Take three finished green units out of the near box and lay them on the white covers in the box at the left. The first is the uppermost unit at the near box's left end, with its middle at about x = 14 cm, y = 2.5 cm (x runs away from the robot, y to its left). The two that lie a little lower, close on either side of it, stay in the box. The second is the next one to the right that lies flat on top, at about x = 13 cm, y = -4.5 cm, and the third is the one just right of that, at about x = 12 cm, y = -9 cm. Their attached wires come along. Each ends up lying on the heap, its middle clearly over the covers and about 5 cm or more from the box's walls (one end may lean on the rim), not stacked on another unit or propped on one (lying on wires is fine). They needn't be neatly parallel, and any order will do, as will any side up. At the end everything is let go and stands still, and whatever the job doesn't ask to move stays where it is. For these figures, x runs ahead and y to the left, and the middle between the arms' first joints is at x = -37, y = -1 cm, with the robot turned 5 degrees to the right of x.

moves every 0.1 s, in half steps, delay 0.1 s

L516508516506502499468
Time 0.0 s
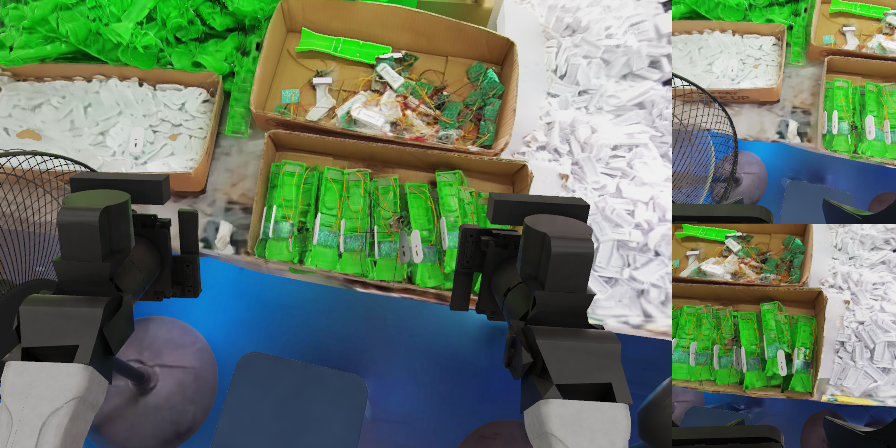C562 R553669320506567574600499494074 L452671326504569573600498496074

L530516530510502500468
L548528547517504500481
L560546558517504500500
L554556556513500499500
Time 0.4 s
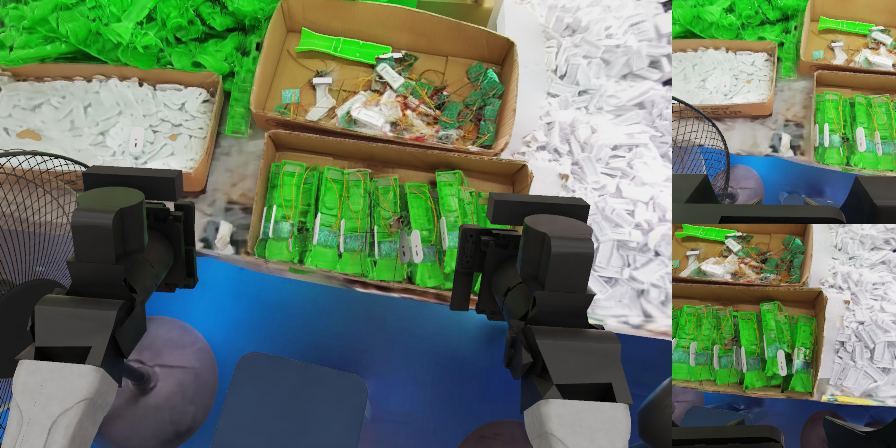C562 R553669320506567574600499494074 L457670330507562578600498493041

L552556562514498500500
L553556567517498500500
L551556564517498500500
L555562559518498498500
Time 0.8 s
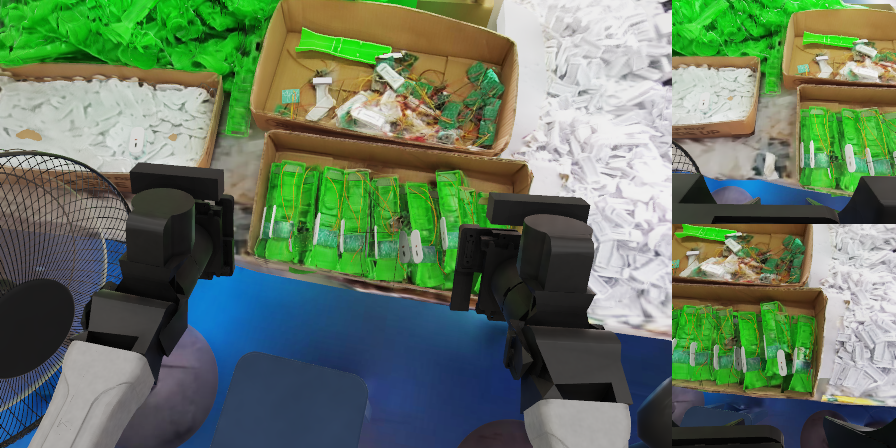C562 R553669320506567574600499494074 L466675339509554583599499490042

L552566552518498498500
L542560538514498500500
L534560525507498500500
L526558515
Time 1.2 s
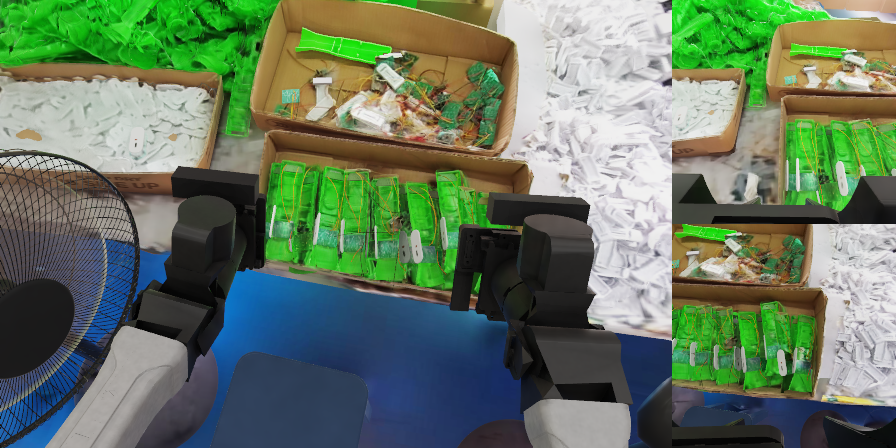C562 R553669320506567574600499494074 L474681346511546588599500488042

L523560508
L522568503
L516564498493496500500
L512562493492496502500
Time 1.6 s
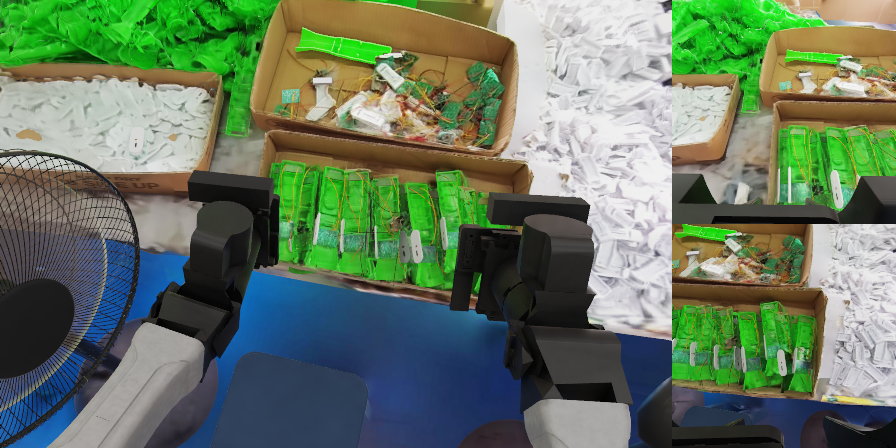C562 R553669320506567574600499494074 L478683348511542590599500488042

L508560491492496502500
L509562490492498502500
L509568487489498502500
L510570485488498504500
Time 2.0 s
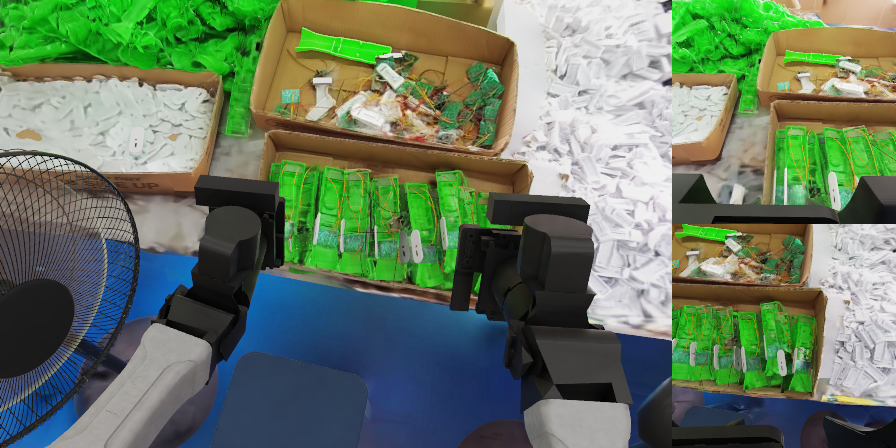C562 R553669320506567574600499494074 L479685349510541591599499489042

L510566485488498504500
L507560486489498502500
L502556487489498502500
L499552487489498502500
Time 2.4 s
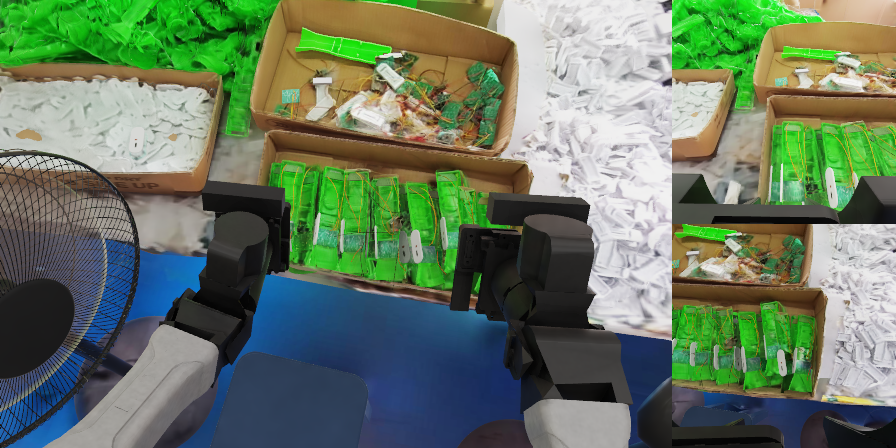C562 R553669320506567574600499494074 L481688349510541591599499489042

L499552487489498502500
L499552487488498504500
L499554487488498504500
L499548487488500504500
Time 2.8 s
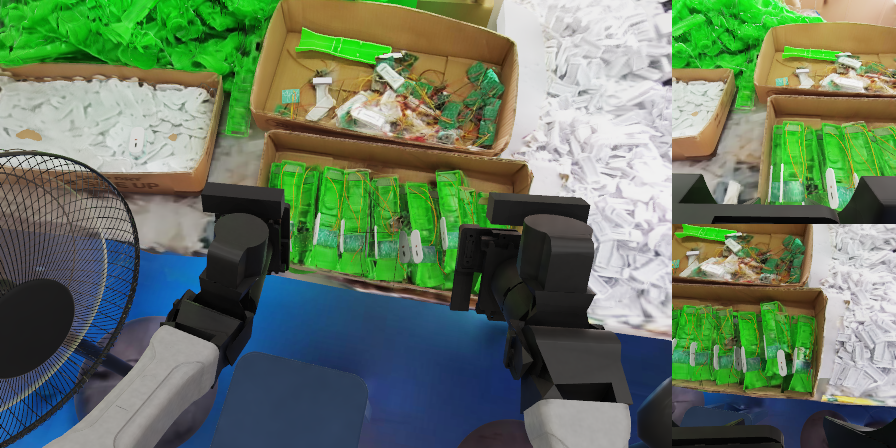C562 R553669320506567574600499494074 L481689349510542590599499490042

L500532490492500502500
L501510496
hold
hold
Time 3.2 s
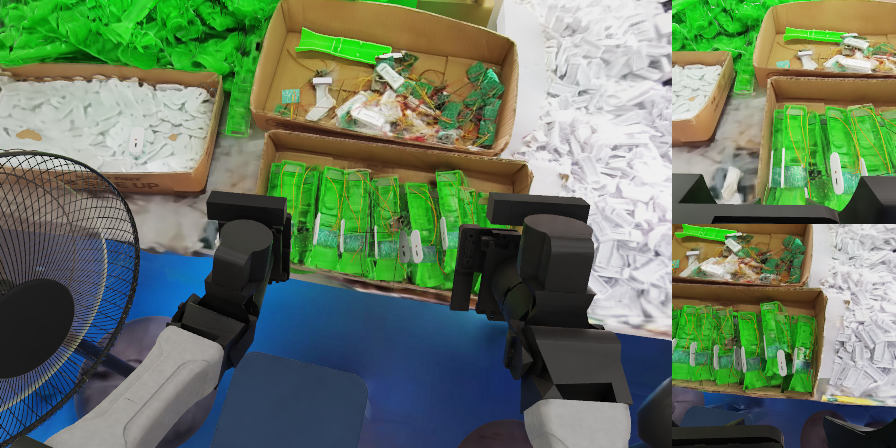C562 R553669320506567574600499494074 L480694347509546589600500490042

hold
L506500523500502500496
L511504544
L520504571
L523492591506504499500
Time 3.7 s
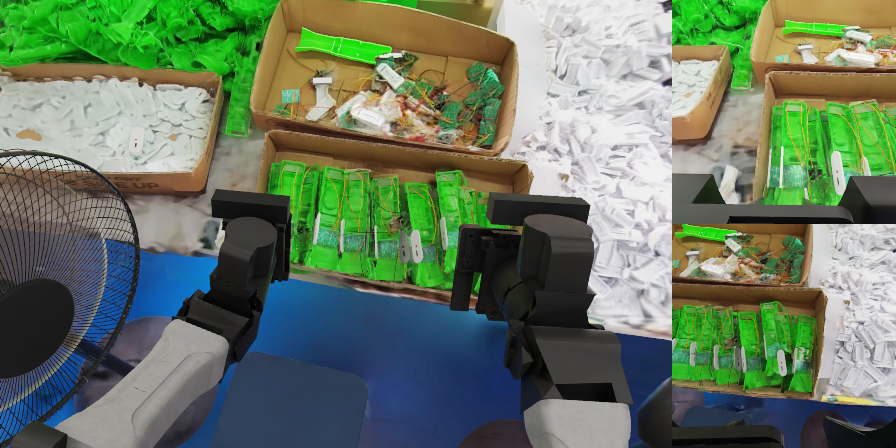C562 R553669320506567574600499494074 L481698349508548587599501490036

L517476572508504498500
L515474568509504497500
L512478564508506498500
L511484563507506497500
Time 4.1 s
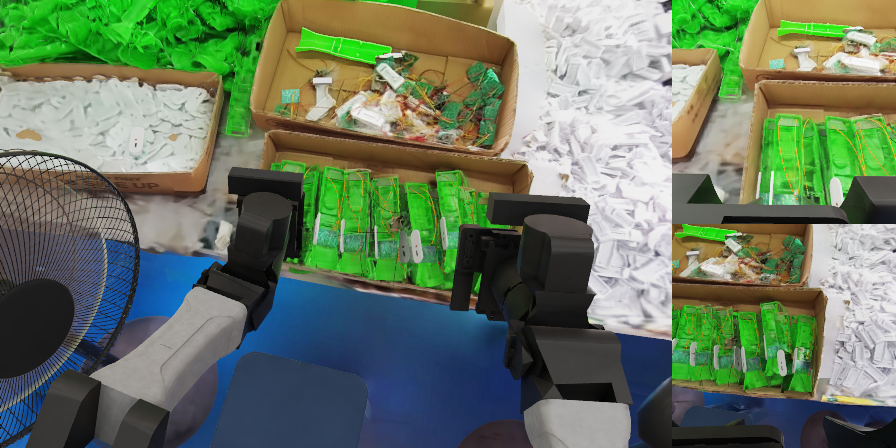C562 R553669320506567574600499494074 L485699358508548587600500490038

L508494549506506499500
L506500538506506499500
L506494531507506500500
L505494528507506500500
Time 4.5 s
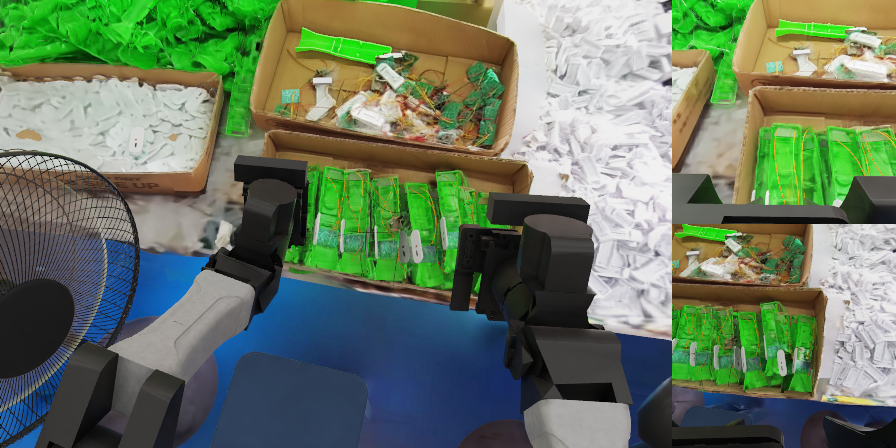C562 R553669320506567574600499494074 L486702363509549587599500490038

L505490525508506498500
L506492526510506500500
L503492524507504500500
L503496521507504500500
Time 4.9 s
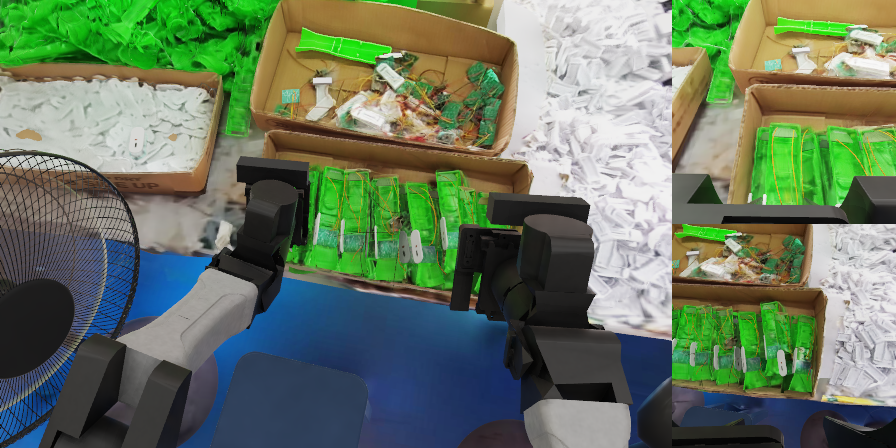C562 R553669320506567574600499494074 L486704364509548587599500490038

L502500518506504502500
L502502518507504500500
L500502517504504501500
L498502513
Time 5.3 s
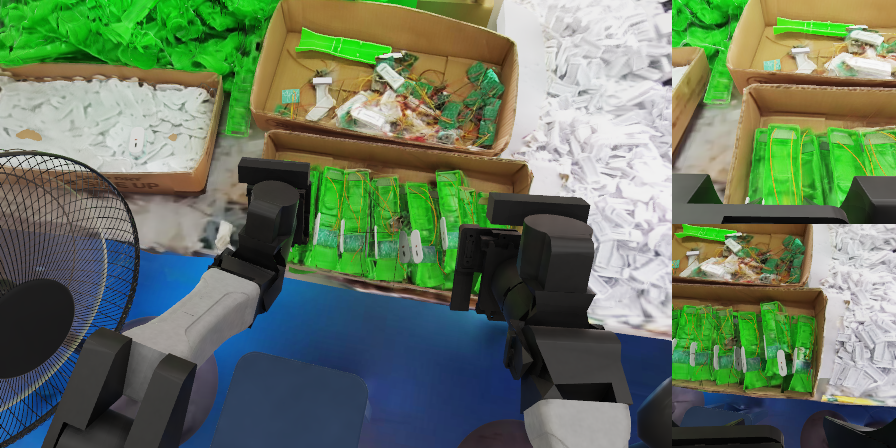C562 R553669320506567574600499494074 L487705366509547588599499490038

L498498511
L498496511
L497496512
L498496511
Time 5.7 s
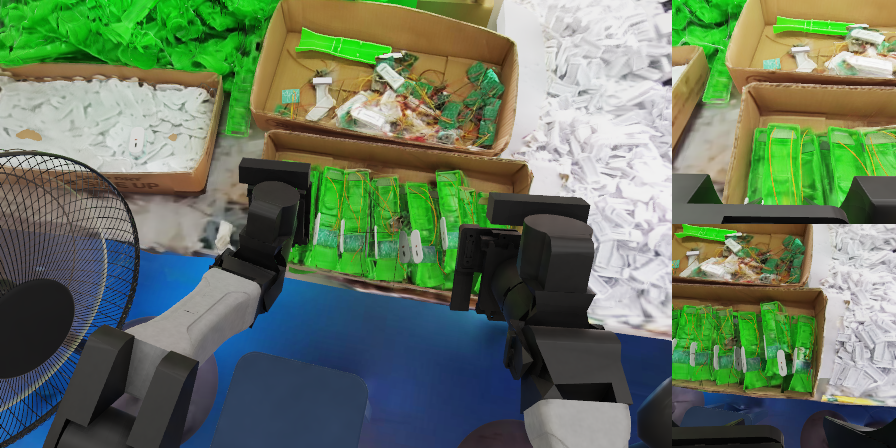C562 R553669320506567574600499494074 L487705366509547588599499490038

L500496510503504502500
L499494509
L500492507
L498492506
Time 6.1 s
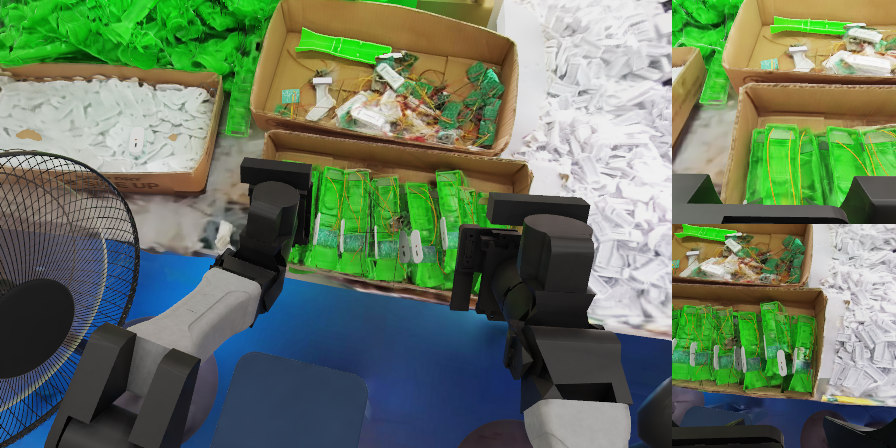C562 R553669320506567574600499494074 L487706366510547588599500488038

L499492504
L502494504
L502494504
L501496503
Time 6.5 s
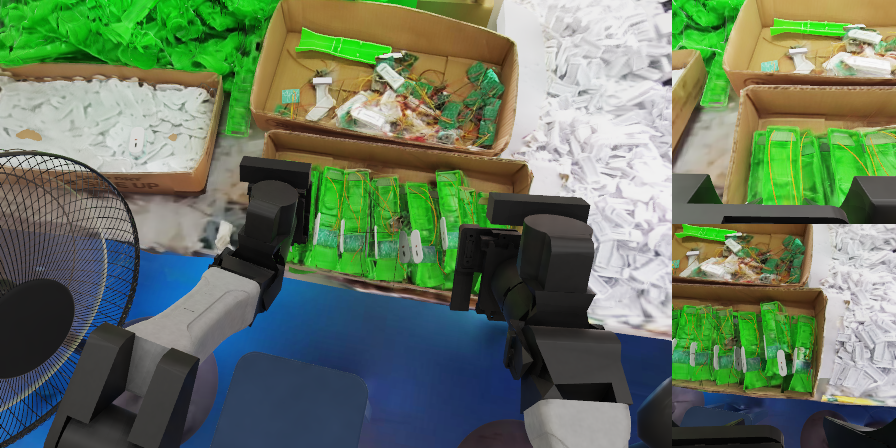C562 R553669320506567574600499494074 L487705367511546588599501488038

hold
hold
hold
L500502500500500500480
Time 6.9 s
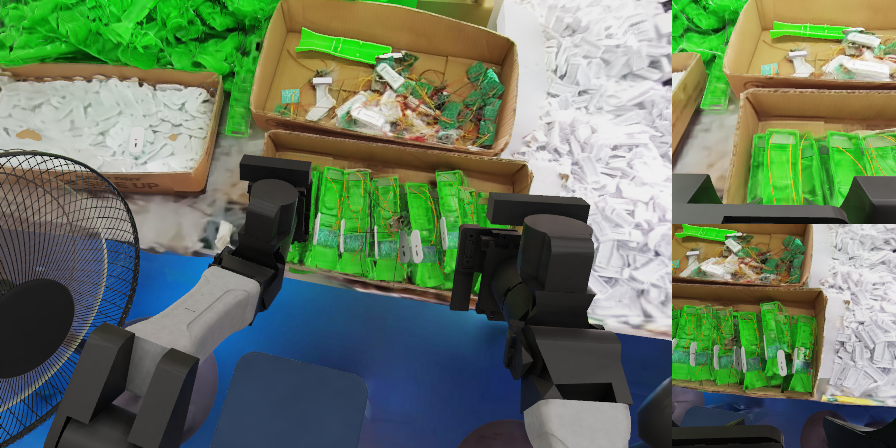C562 R553669320506567574600499494074 L487705367511545588599500488038

L500502500500500500480
L500502500500500500491
L501502498498500499493
L501502498498500499493
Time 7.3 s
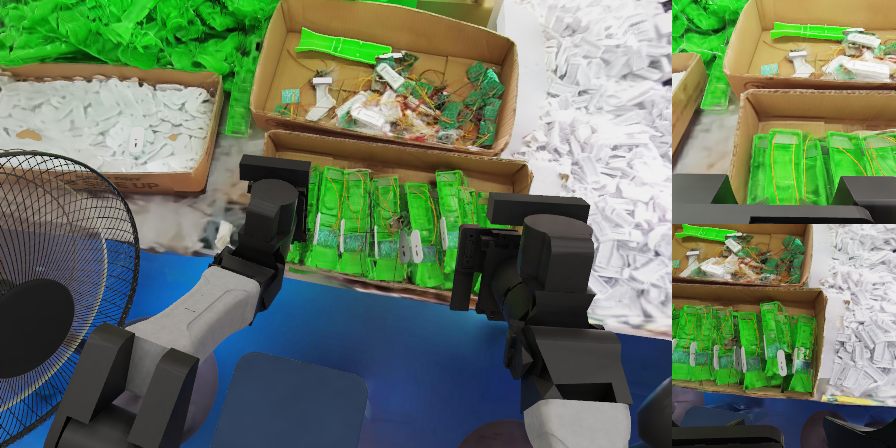C562 R553669320506567574600499494074 L487705367511545588599500488026

L501502498498500499493
L501476498
L501452498
L497426501
L491406499
L472402505498494499490
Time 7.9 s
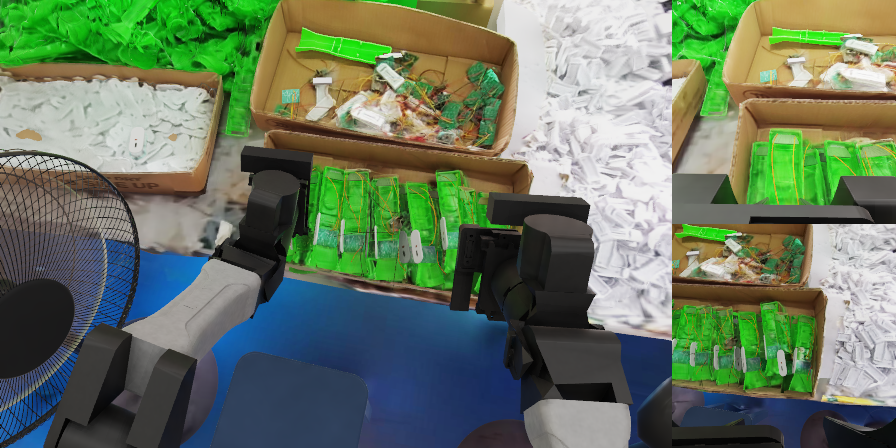C562 R553669320506567574600499494074 L488701369511546588599500488026

L453402512500488500490
L434422523500480500490
L422446527497476501504
L416464528493472500500
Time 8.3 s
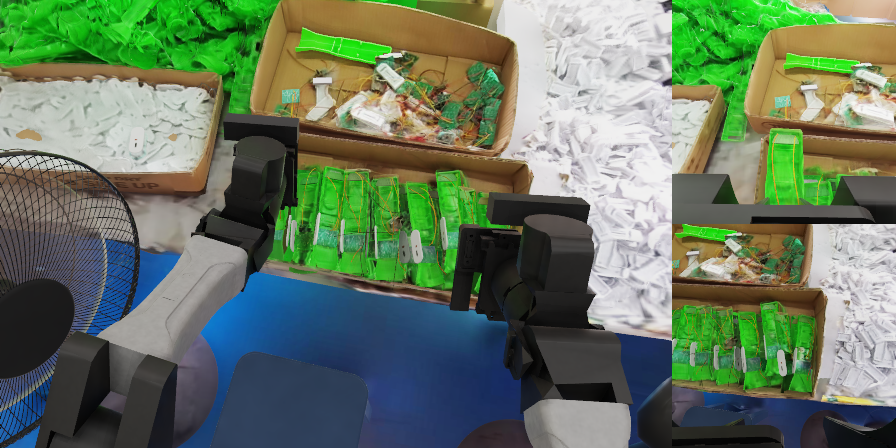C562 R553669320506567574600499494074 L483691374508544589600500491025

L436484517492478502500
L436504520490476500490
L433520520484474502490
L422522529484470502490
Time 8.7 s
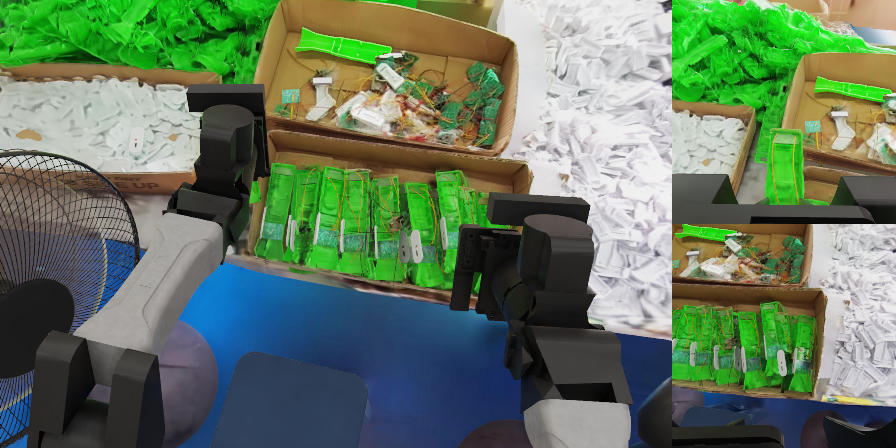C562 R553669320506567574600499494074 L472682381499542591600499501025

L436516520487474501504
L427508516490472500500
L424506516491472499500
L417504526491468499490
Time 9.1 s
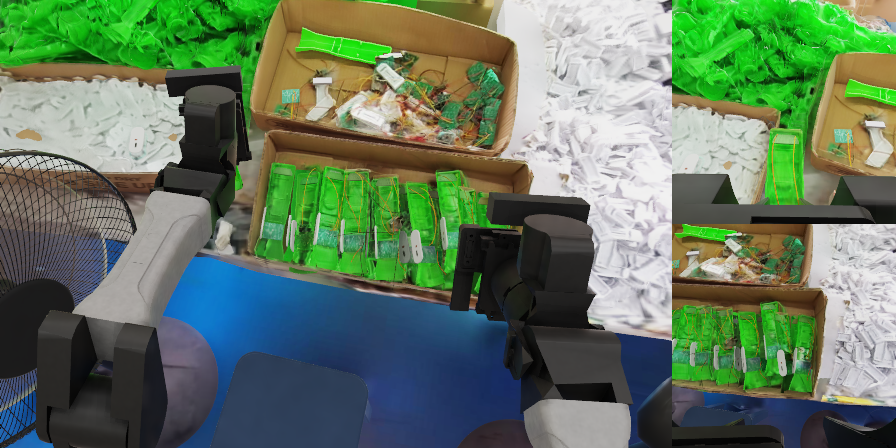C562 R553669320506567574600499493074 L462684387489545589599500512025

L431508516491474499490
L426514510488474499490
L423518506488476499504
L414516512489474498500
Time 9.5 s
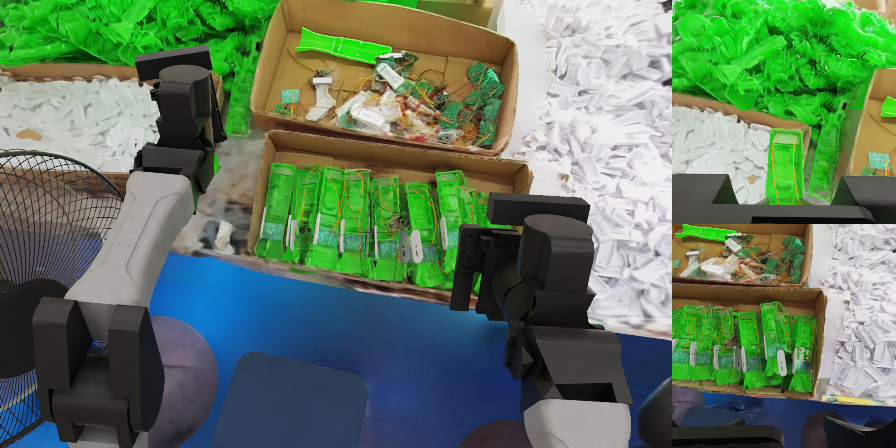C562 R553669320506567574600499493074 L451683393480545587597500523025

L432516505491478499500
L426518498491476499490
L425518497491478499490
L413516504491476499504
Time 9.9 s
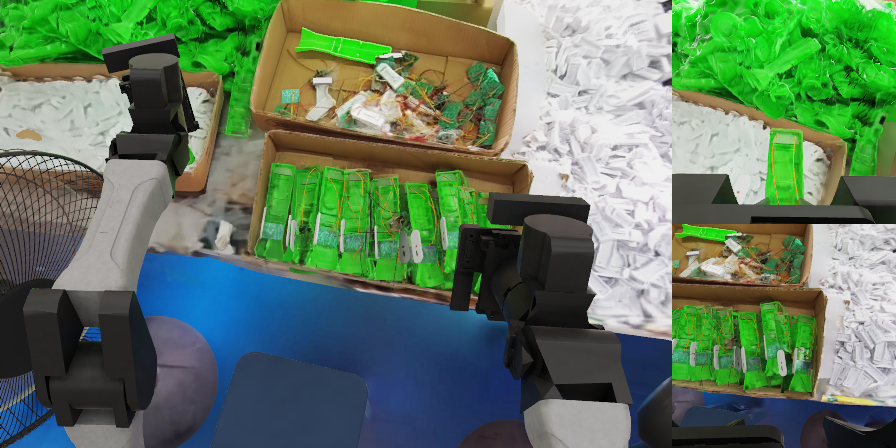C562 R553669320506567574600499493074 L439684397472546584595500532025

L438516499492480497500
L427518497492478497500
L422520493491478499490
L413518499491476499490
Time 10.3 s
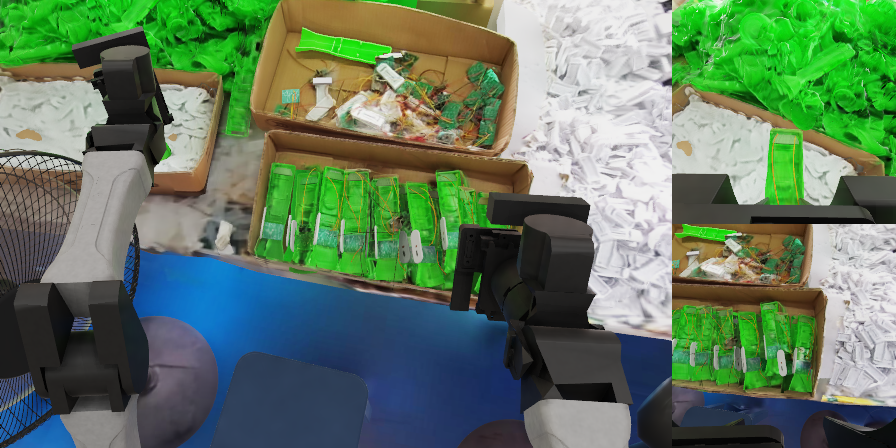C562 R553669320506567574600499493074 L428684399466547582592499539025

L433518496491480499490
L430522493489478498504
L428528492491476496500
L441526494492478497500
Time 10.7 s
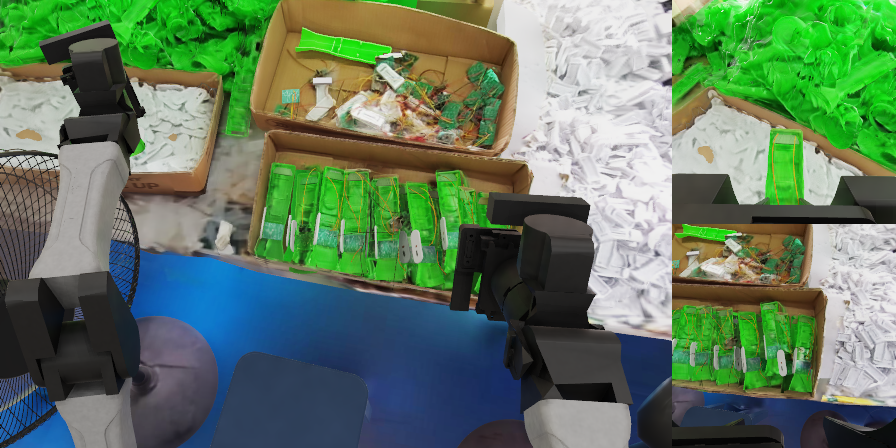C562 R553669320506567574600499493074 L416685402459547578589500546025

L456542490489482495490
L466554486485486494490
L479546488487488494504
L487548487486490493500
